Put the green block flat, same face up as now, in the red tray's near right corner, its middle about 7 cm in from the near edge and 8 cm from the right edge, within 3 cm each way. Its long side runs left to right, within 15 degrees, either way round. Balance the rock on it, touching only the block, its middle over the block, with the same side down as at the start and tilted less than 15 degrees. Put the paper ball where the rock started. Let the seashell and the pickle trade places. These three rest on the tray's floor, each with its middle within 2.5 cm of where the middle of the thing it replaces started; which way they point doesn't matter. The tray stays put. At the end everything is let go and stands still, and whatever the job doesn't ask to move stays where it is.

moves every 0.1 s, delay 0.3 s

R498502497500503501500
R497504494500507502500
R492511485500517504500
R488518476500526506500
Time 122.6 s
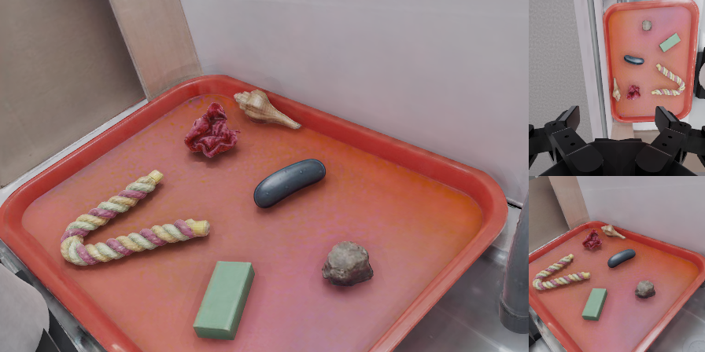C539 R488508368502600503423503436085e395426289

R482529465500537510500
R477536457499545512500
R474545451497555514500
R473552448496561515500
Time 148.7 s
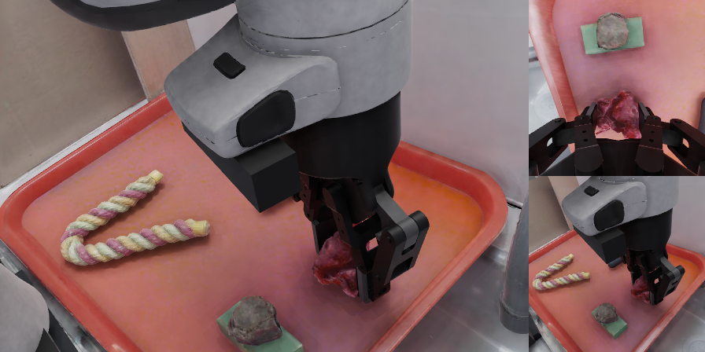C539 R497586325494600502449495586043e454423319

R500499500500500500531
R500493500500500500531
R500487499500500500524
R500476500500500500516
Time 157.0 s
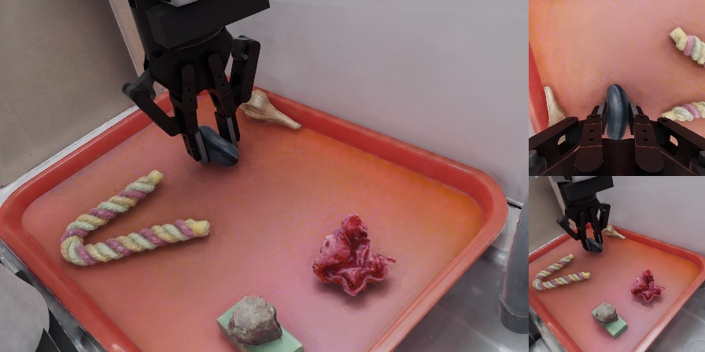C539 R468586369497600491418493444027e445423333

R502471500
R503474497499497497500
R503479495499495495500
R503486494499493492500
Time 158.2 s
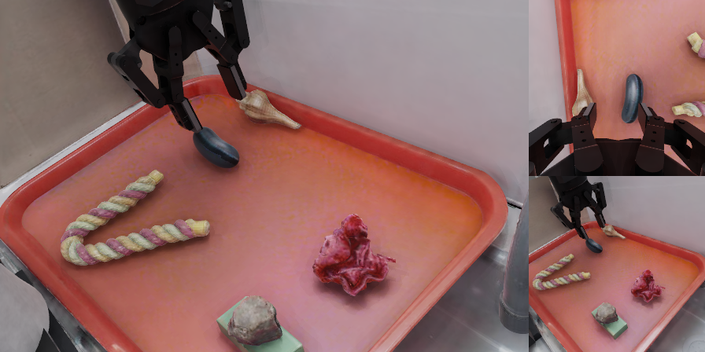C539 R470578374515599497426509433048e438420329

R514493515502491480500
R513493514502493482500
R511493512502493483500
R510493509501495486500
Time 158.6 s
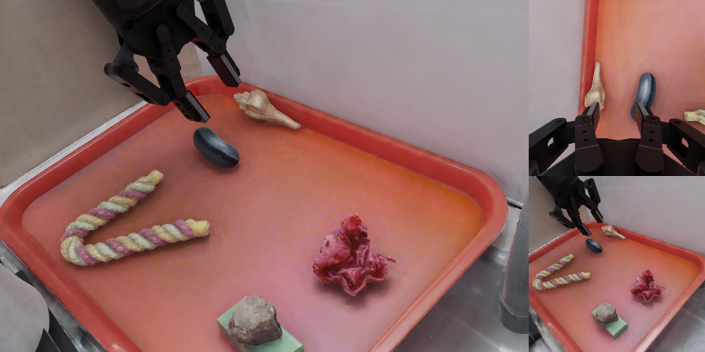C539 R470577377530595504437523426041e438420329

R509494506500497488500
R509494504500498491500
R509494502500499493500
R509495501500499494500
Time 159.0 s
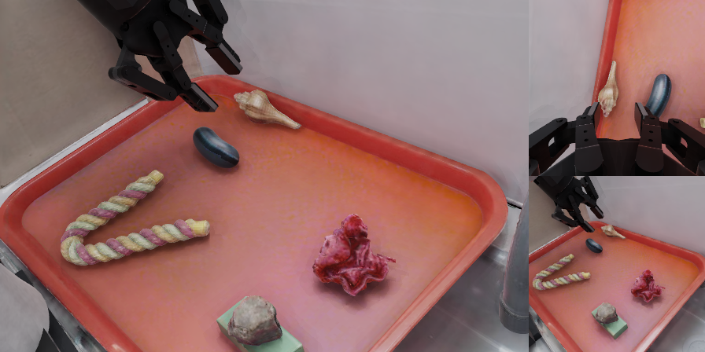C539 R471576380540591509445532423040e437420330

R509495500500500494500
R509495500500500494500
R507495500500500495500
R505496500500500497500
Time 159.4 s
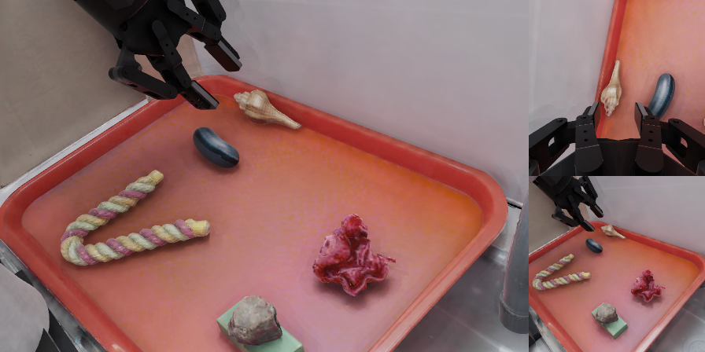C539 R471576381543590509447533422040e436420331

R503497500
R501498499
R500500498
R499501497
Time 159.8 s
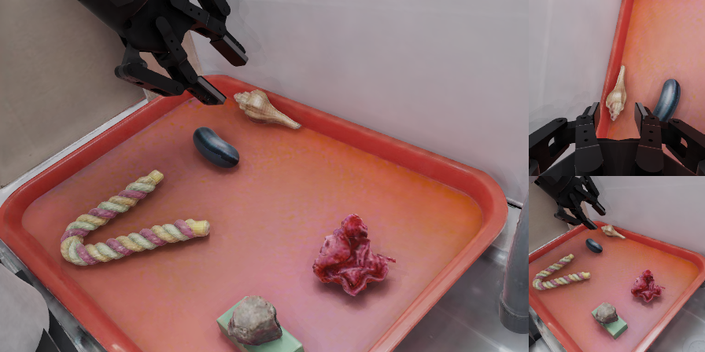C539 R473575382546588510449536422040e435420331

R499501497
R499501497
R499501497
R499501498
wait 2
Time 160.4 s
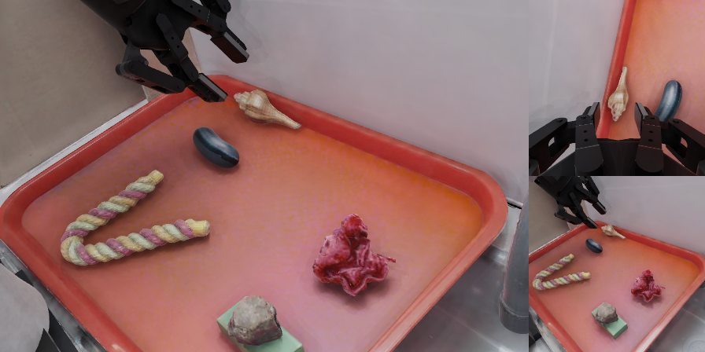C539 R473574382547588510449536422040e435420330

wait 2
R501503501
R502505501
R505512502500501500500
R508518503501502500500
R509524505501502501500
R510528508501502502500
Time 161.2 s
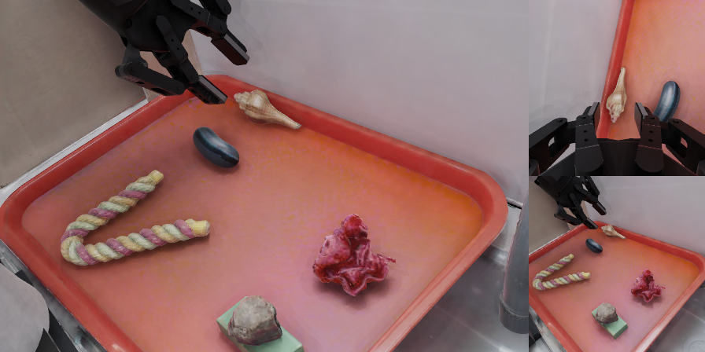C539 R474575381547588509448536422040e435420331

R509526509501502502500
R508524509501502502500
R506518508
R504514507
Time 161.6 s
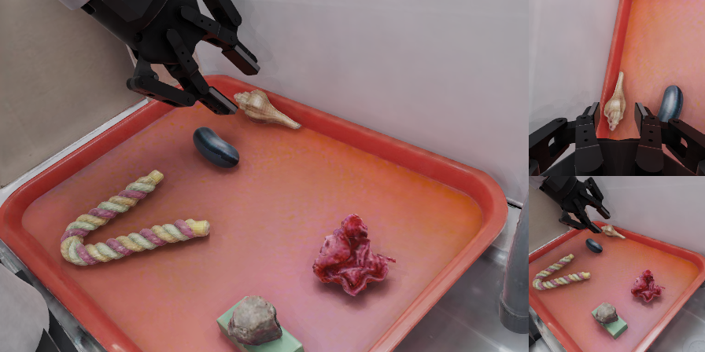C539 R476578380549587508447537424040e440421333

R504510506
R504508505
R504507504
R504507503
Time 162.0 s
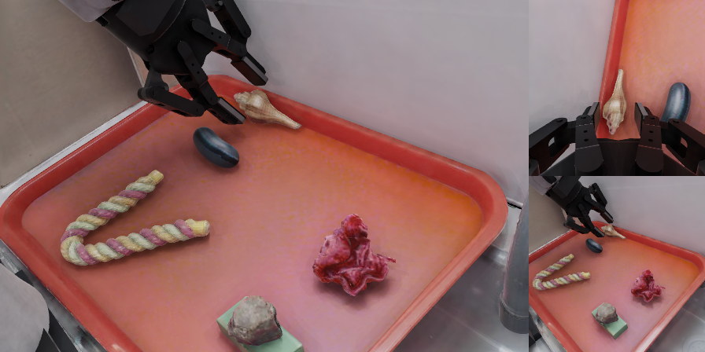C539 R476582382548587508445537425040e446424336

R503507502501499501460
R502506501500500501460
R501504501500500501463e510503498
R500502501500500501471e507502497
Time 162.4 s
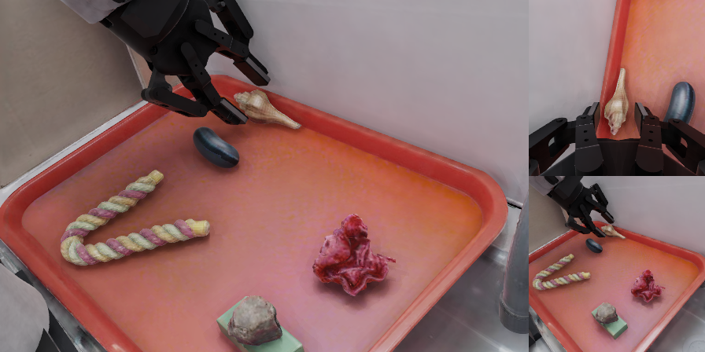C539 R477582382548587508445537425039e447424336

R499502500500500501472
R498502500499499501472
R497502499499499500472
R497502499
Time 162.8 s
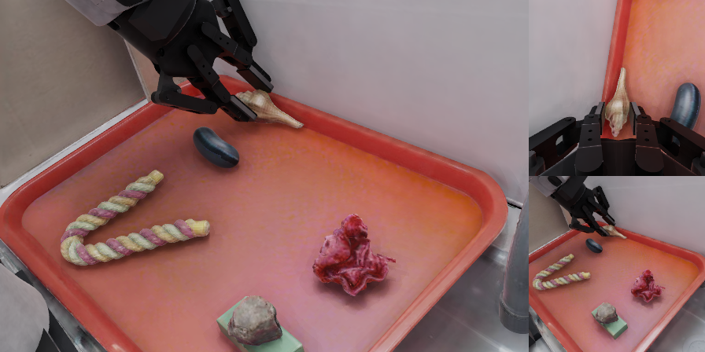C539 R478583383547588509445537425028e449425336

R497502499
R497502499
R497502499
R497495499
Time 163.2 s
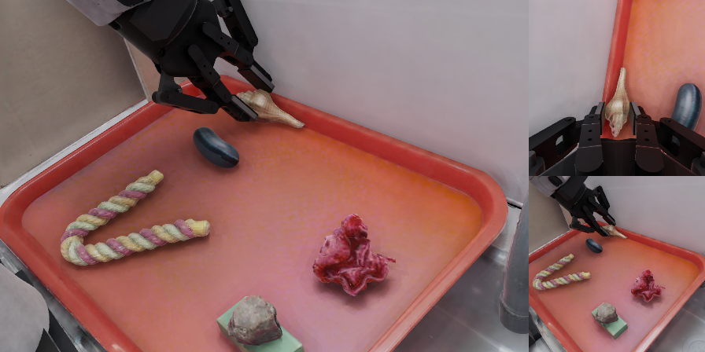C539 R478583383548588509445538426028e450425336

R497489499
R497479497499500501490
R497470495498500502490
R500469483496503505490
R503472470494506507490
R507479453490510511490
R510485442488513515490
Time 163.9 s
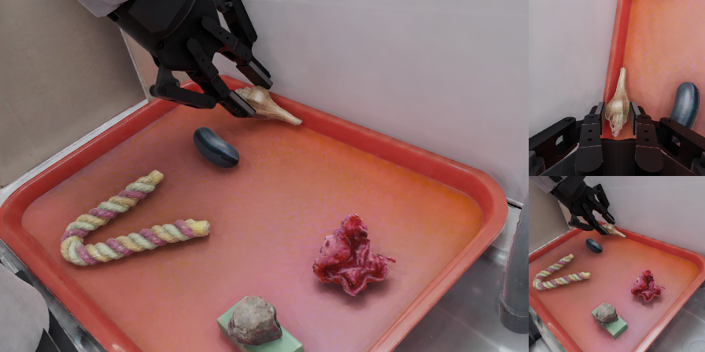C539 R478581383545589507443535426028e448424335

R512489438487515517490
R512490440487515517490
R510493451490512514490
R509496461491509510490
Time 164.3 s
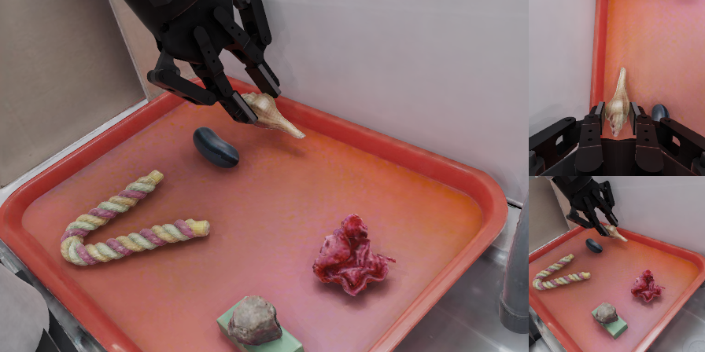C539 R481578371534593491431519430028e442421329

R505503475494505505490
R502508487497503502490
R501511495
R502511500
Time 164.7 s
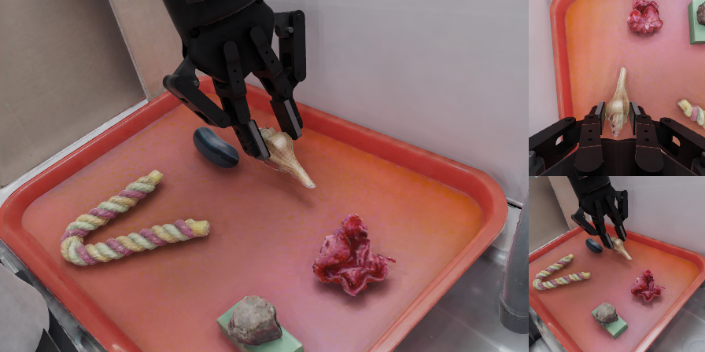C539 R484578356518595475420499439028e441420327

R504507502
R505503504
R505499504
R506496503
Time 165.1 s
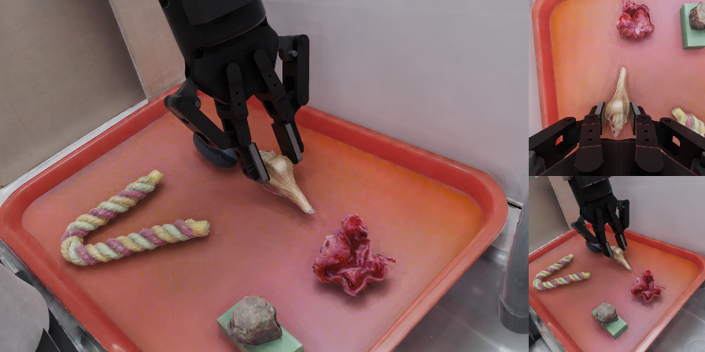C539 R484582353515595473420496440028e445421327

R505496503
R505496502
R504496502
R503497501
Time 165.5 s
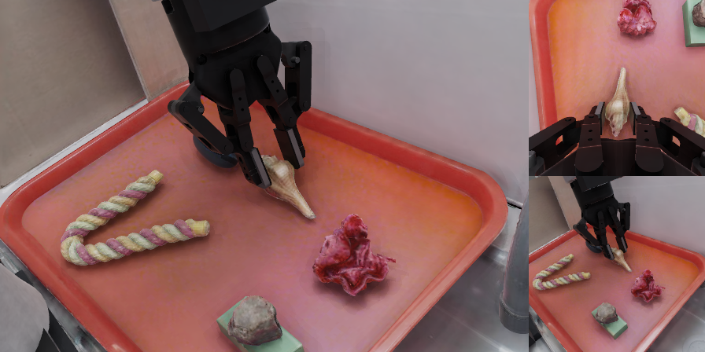C539 R484583353515595473420495441028e448422327

R502497501
R501497500
R500497500
R500498500
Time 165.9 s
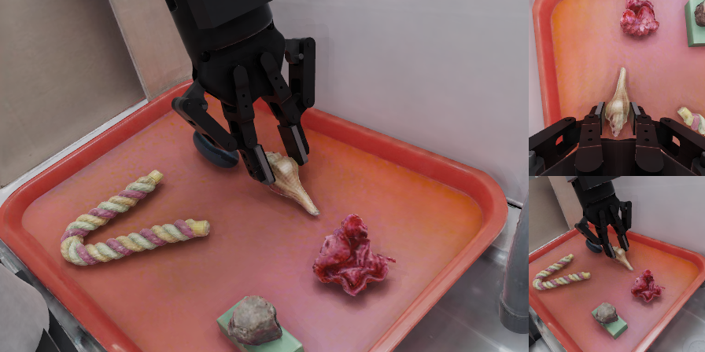C539 R485583354515595473419496441028e448422327

R500498500
hold
R498499499
R498500499
R497500499
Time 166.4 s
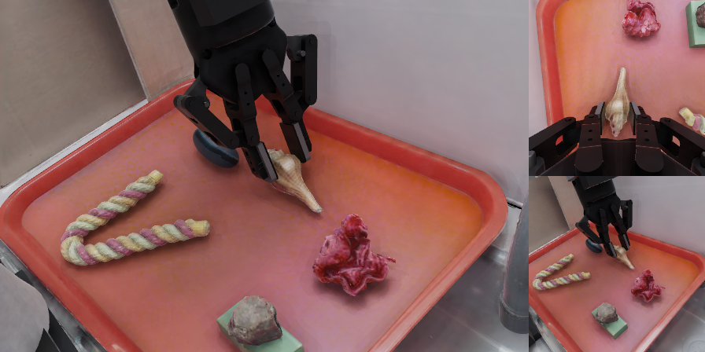C539 R485582354516595473419497441028e447422327

R498500500
hold
hold
hold
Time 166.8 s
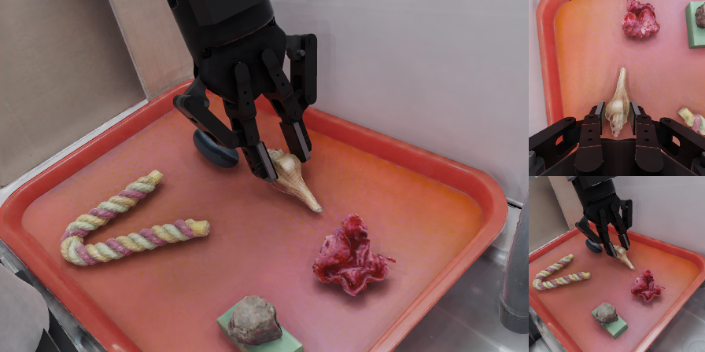C539 R485582354516595473419497441028e447422327

R499500501500499501524
R499500501500499501524
R498496502500500501524
R498493503500500500517
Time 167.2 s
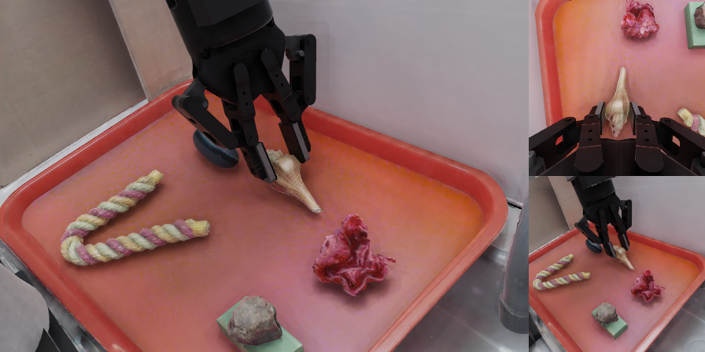C539 R485582354516595473419497441028e447422327

R496486505500500500509
R495481507
R488481512501499500500
R482483515502499499500
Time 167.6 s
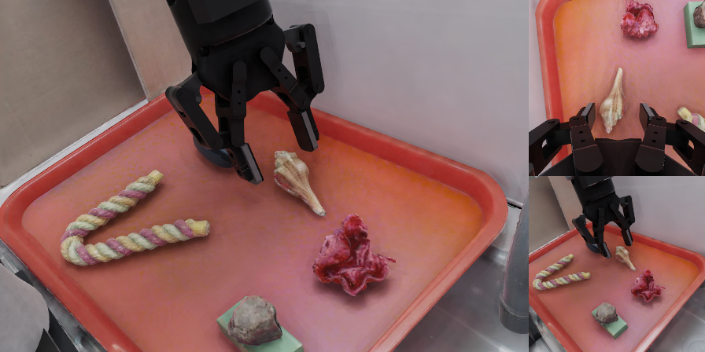C539 R485581354516595473419497442051e445421327

R472489521502500499500
R464493526503501500500
R461497530503501501500
R460499531503502501500
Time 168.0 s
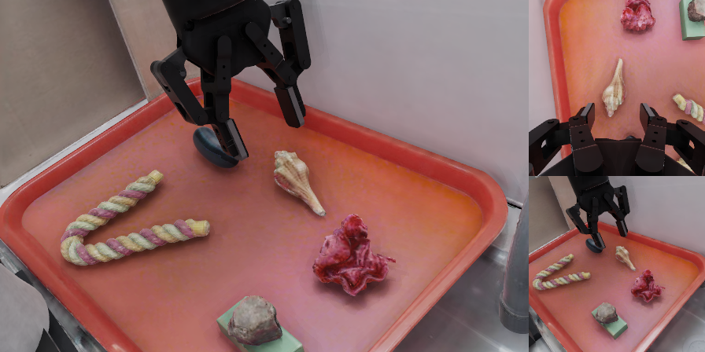C539 R482577358515596475419498442052e437420327

R468501525502502501500
R475503519502503501500
R486506510501503501500
R493508505501503501500
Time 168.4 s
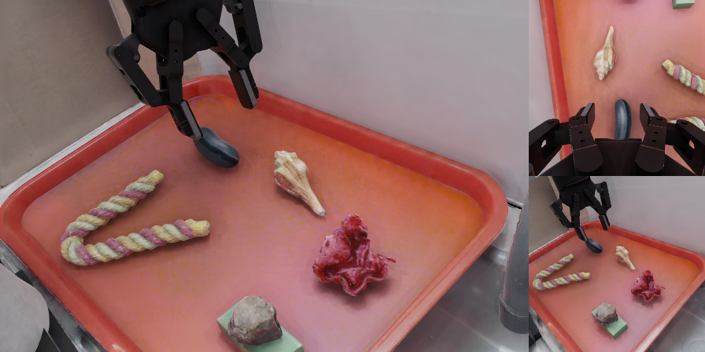C539 R471576367515596478419499442052e431419328

R496509502
R496510502
R497509502
R498508503
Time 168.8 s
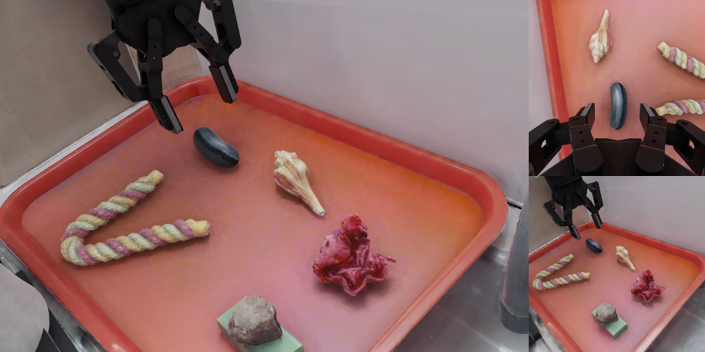C539 R467576370516596479418501443052e430419328

R499506503
R499506503
R500505504
R499505503
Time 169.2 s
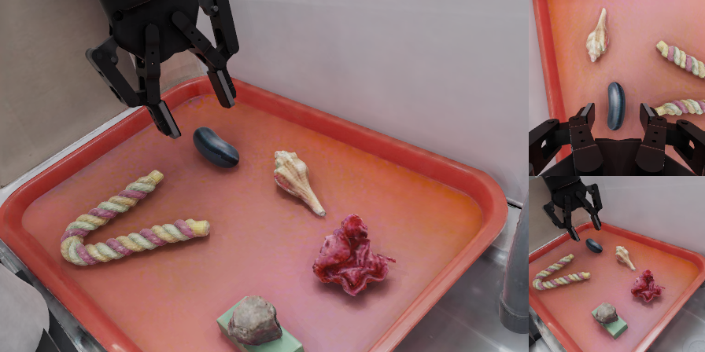C539 R467577369516596478418501443052e431419329

R500504504
R500502503
R500501503
hold
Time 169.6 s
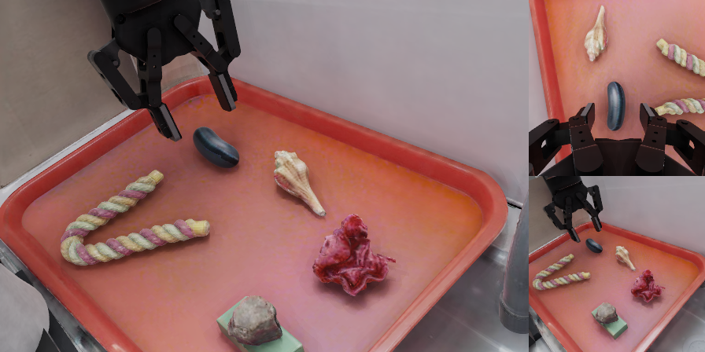C539 R467578369514597479417500444052e433419330

hold
hold
R500499498
R500499498
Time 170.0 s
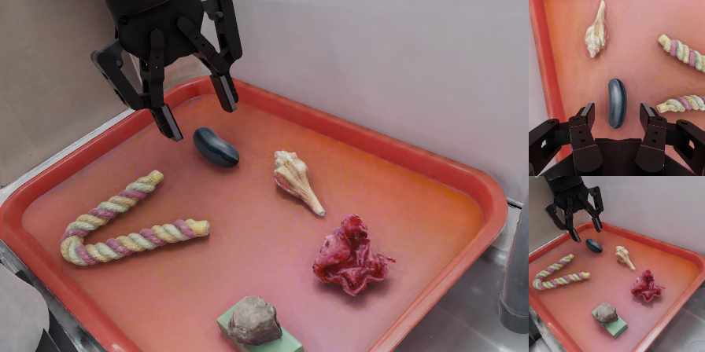C539 R466579370513597479417499444052e435420330

R500499498
R500499498
R500499498
R500499498
R500499498
R500499498
R500499498
R500499498
R501499498
R501498499
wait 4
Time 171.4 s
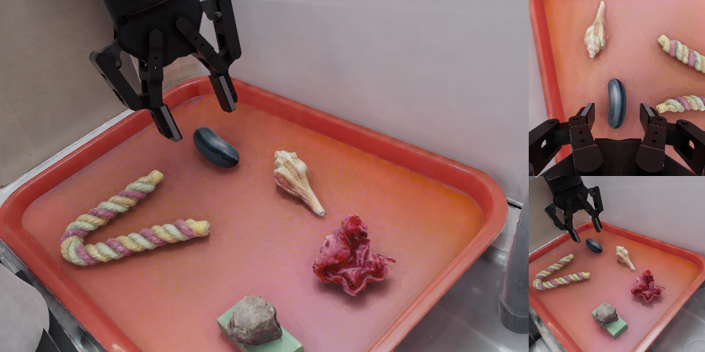C539 R466578370514597479417500444052e434420330

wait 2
R500504499
R500508498
R501515497
R502522495
R502524496
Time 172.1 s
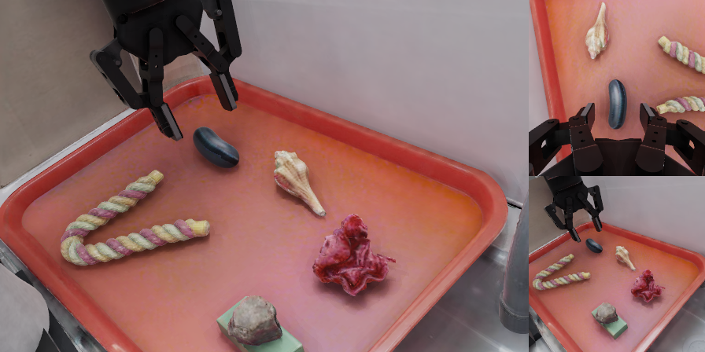C539 R467578370515597479417500444052e434420330

R503524499500502503500
R502519503500502504500
R502514505501501503500
R502511505501501503500
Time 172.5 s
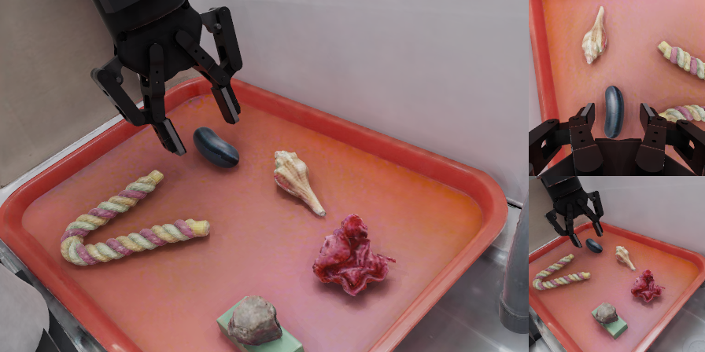C539 R467581367517596478418502443052e438421331

R503508504
R503507503501501502460
R503507503501501502460
R502507503500501502460
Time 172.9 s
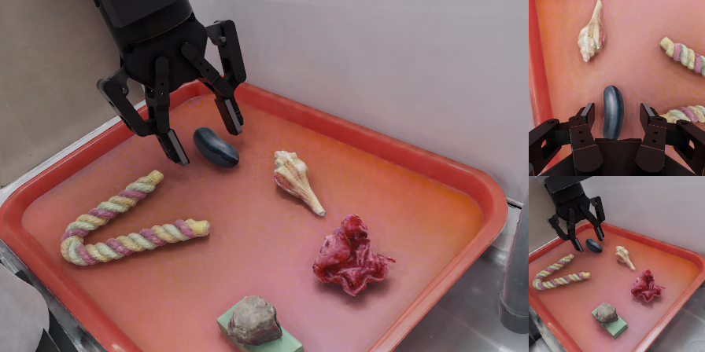C539 R467584368516596478418501443052e444422333

R500505503500501502460
R499504502500501501469
R499501501500500501476
R499501501500500501476
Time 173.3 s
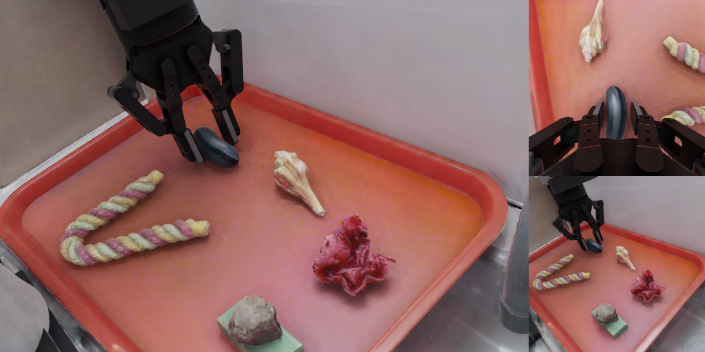C539 R468585368515596478418500443028e446423333

R499501501500500501476
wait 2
R499496501
R499492501
R499484501
R499476501501498500490
R505475504503494496490
R510476504505490492490
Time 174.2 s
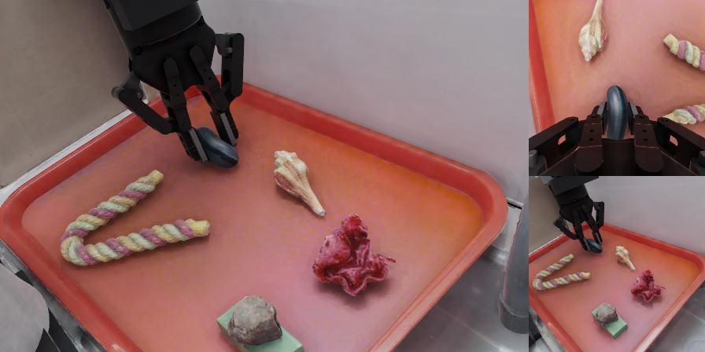C539 R468585368513597478417499445024e446423333

R516482506509486488490
R520487509511483487490
R521491511512482486490
R522493514512483486490
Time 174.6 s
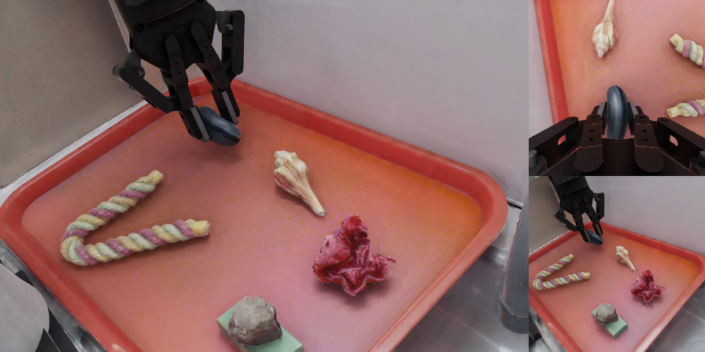C539 R470581372516597481419502441024e441421332

R518498516510486489490
R513504516508489492490
R506511513505494496490
R502516508502497499490
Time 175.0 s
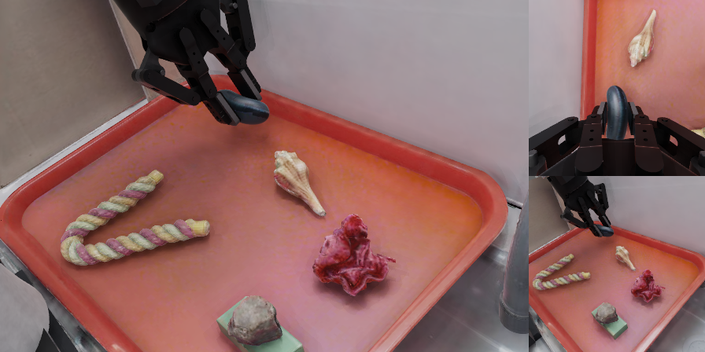C539 R477578374533594496433520428024e442421330

R501516505
R501514503
R501509502
R501505501
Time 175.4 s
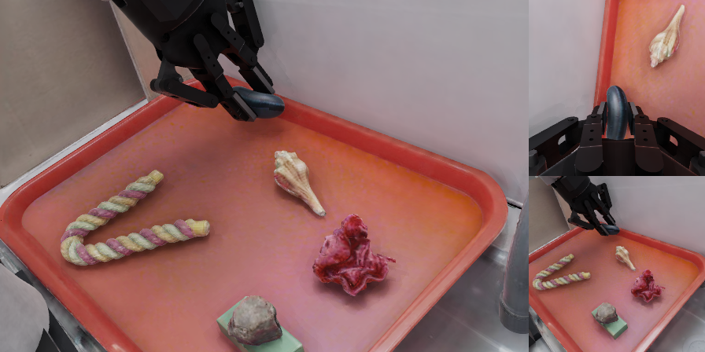C539 R479581377537593504439527425024e447423331

hold
hold
R502498500
R502498499
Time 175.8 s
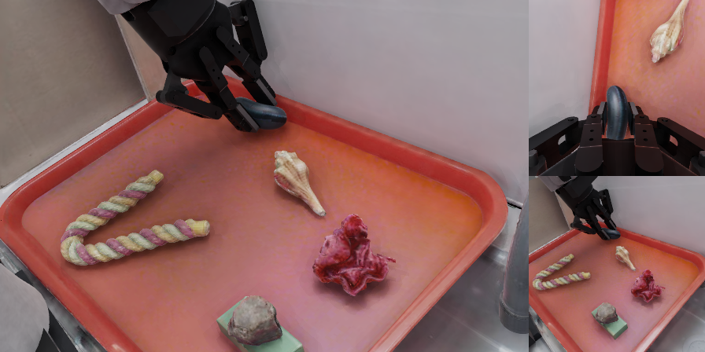C539 R479584378536593504439526425024e452425333

R501498500
R500498500
R499498500
R499498501
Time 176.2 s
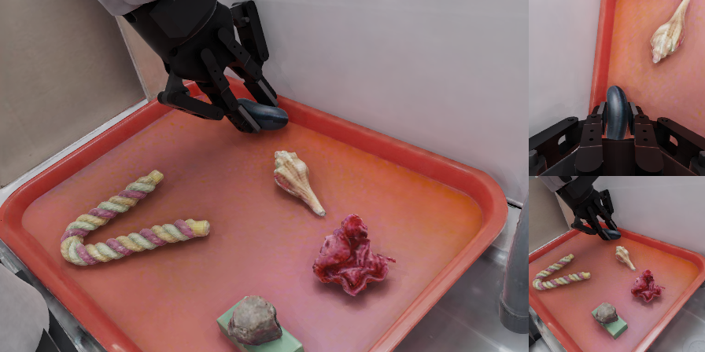C539 R479584378536593504439527425024e453425333

R499498501
R499498501
R499498500
R499498500
R500498499
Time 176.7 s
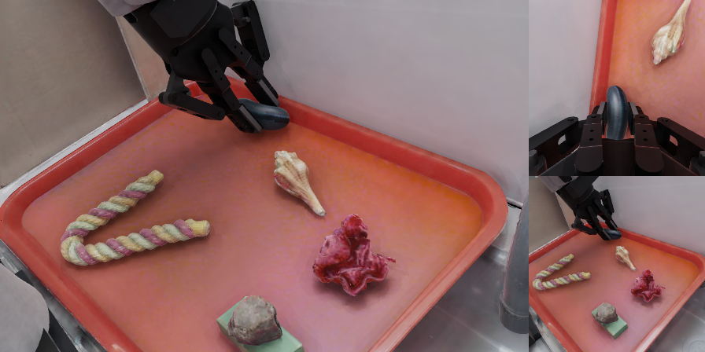C539 R479584378537593503439527425024e453425333

R500498499
R500498499
R499499498
R499500498
R499500499
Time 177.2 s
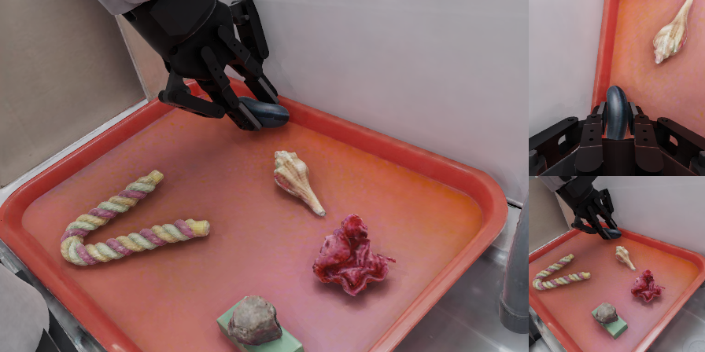C539 R479584378537593504440527425024e452425333

hold
hold
hold
R499500500500501500514
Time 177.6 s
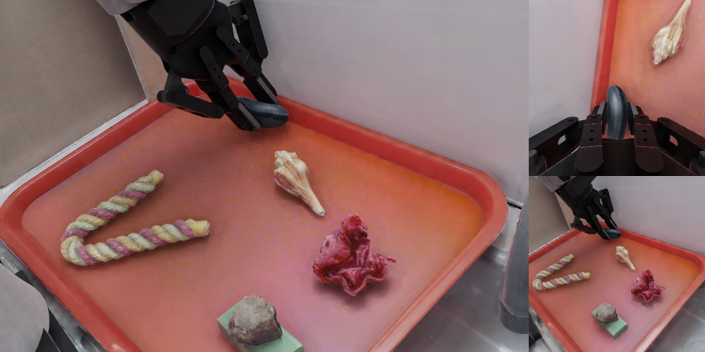C539 R479584378537593504440527425024e452425333

R499500500500500500513
R498495500500500500513
R496490499500500500507
R493482499
R489474499
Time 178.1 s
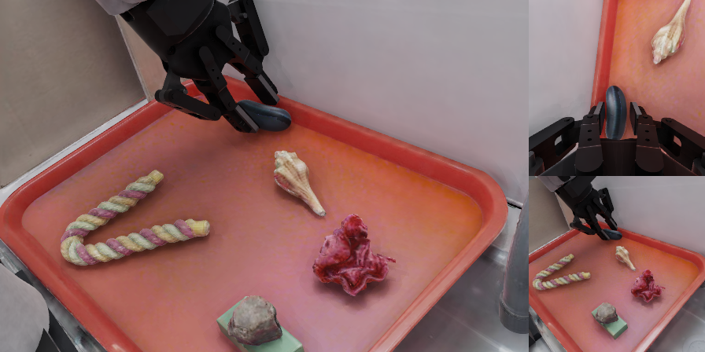C539 R479584378537593504440527425033e451425333

R487473498498499503500
R487475496496499505500
R488481493494499508500
R488486491492498511500
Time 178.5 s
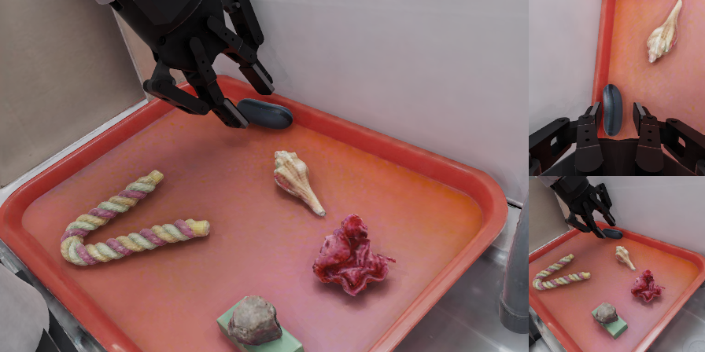C539 R477580378537593502438527426037e446423332

R487490491492498513500
R487492492493498513500
R489493494495497511500
R493494495496496507500
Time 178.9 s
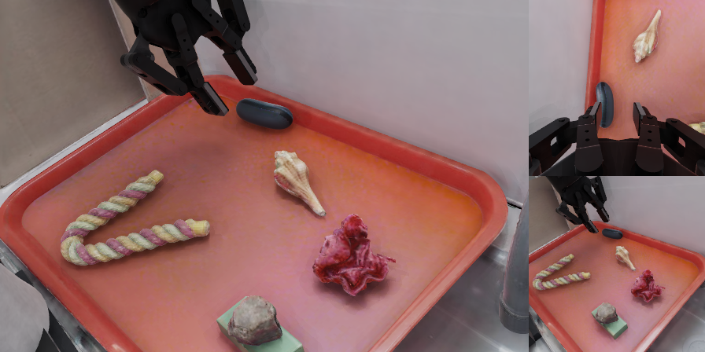C539 R474576375530595493434516426037e435420329

R498496496497496504500
R501497497499497502500
R503498499
R504498500
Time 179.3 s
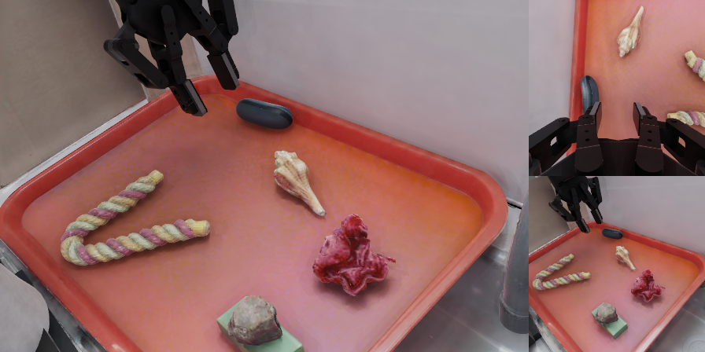C539 R470574374519597488433504426037e429419327

R504498501
R504498501
R504499501
R503499501
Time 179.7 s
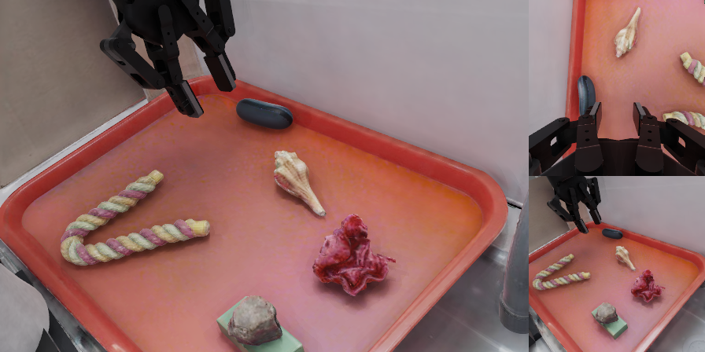C539 R469574373519597487434503425037e428418327

R502500502
R501500502
R500500503
R500500503
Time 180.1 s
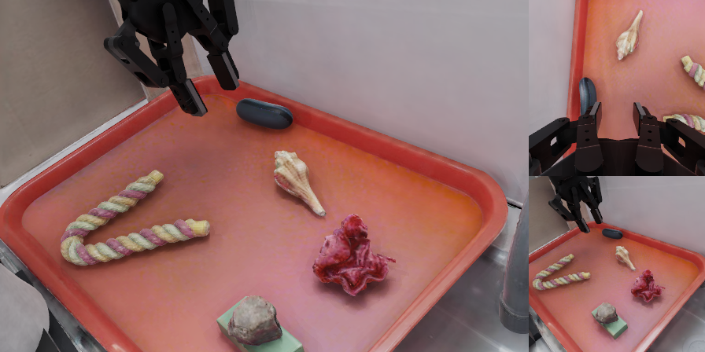C539 R470573373518597487435502424037e428418326

R500500502
R500500502
hold
hold
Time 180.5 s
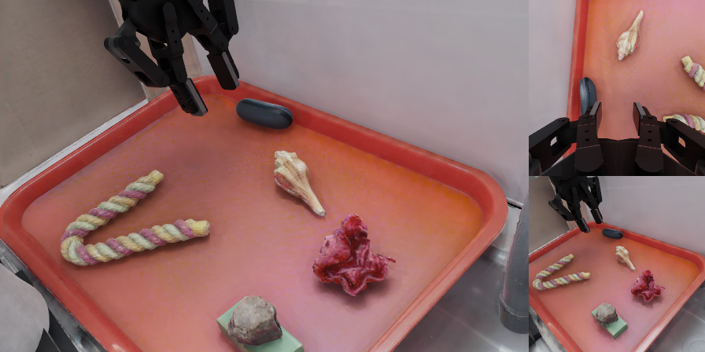C539 R470573373518597487435502424037e428418326

hold
hold
hold
hold
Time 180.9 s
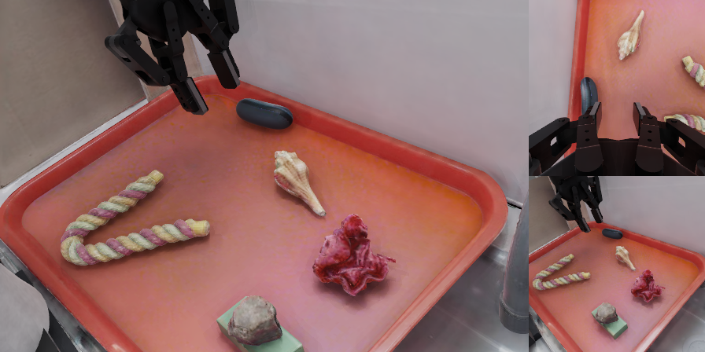C539 R471573373519597487435503424037e428418326

hold
hold
hold
hold
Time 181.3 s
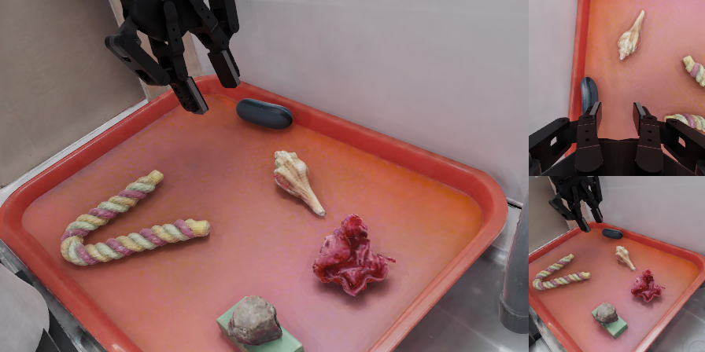C539 R471573373519597488435503424037e428418326

done
